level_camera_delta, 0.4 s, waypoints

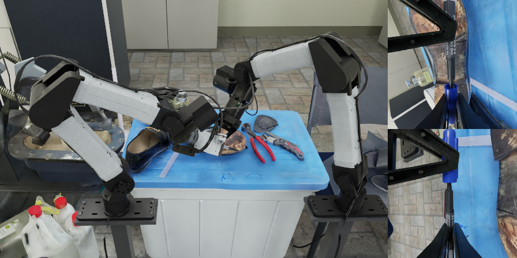R 70 597 794, -48 77 -43, 6 51 86, 8. L -1 588 795, 17 65 74, -26 76 -60, 12. Camera 702, 0 57 82, 100 0 0

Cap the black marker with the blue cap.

R500500500500500500492 L516504497500500500488
